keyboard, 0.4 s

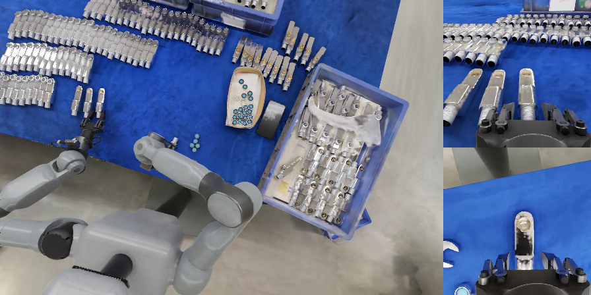R -251 1029 17, -3 100 -1, -90 -2 44, 51. L -585 1035 213, 7 50 86, 100 1 -8, 46. Camera 1053, 0 100 4, 100 0 0

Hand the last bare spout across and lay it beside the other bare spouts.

R> f5 w1 x51
